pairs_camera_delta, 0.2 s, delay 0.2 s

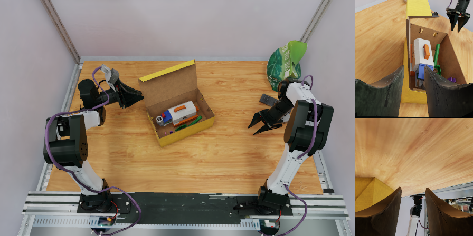R 325 49 998, -37 61 71, 40 79 -47, 38. L -152 -95 952, 93 -33 18, 35 61 -71, 29. Camera 956, -1 -50 -87

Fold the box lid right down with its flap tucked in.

R: position x=+0 y=+0 z=+0 grip=-1 | L: position x=+13 y=-14 z=+4 rotation rx=+0.2 ry=-0.7 rz=-1.2 grip=+1
